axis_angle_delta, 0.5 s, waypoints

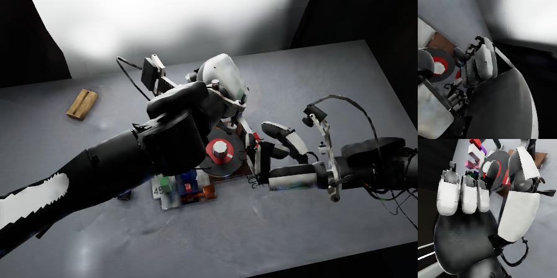R 451 -121 146, 80 22 -56, 37 -92 15, 20, tips 43 97 68, 45 50 72, 27 74 4, 40 74 -9, 51 73 -27. L 496 -1 187, -9 4 -99, 69 -72 -10, 35, tips 35 -103 71, 35 -43 72, 12 -75 5, 24 -77 -10, 38 -77 -26. Camera 224 18 640, 42 -7 -90, -16 -99 0

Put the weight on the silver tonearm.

right position: 0.0 -0.4 1.5; rotation: -0.56 -0.77 0.30 16.1; gripper: 2.8; thumb: 0.0 0.0 0.0; index: 0.0 0.0 0.0
left position: -2.3 7.1 -1.2; rotation: -0.49 -0.41 -0.77 15.0; gripper: 4.2; thumb: 0.0 0.0 0.0; index: 0.0 0.0 0.0
